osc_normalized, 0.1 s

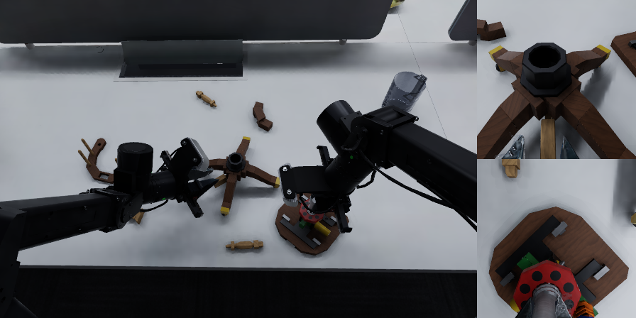R 287 -134 95, -3 27 -96, 100 6 -2, 16. L 373 79 67, 44 -76 -48, -87 -50 -1, 24. Camera 4 4 707, 54 2 -84, -1 -100 -3

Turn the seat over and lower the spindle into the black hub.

[-0.002, -0.001, 0.061, 0.000, 0.000, 0.000, 1.00, -0.053, -0.007, 0.019, -0.085, 0.121, 0.029, 0.30]
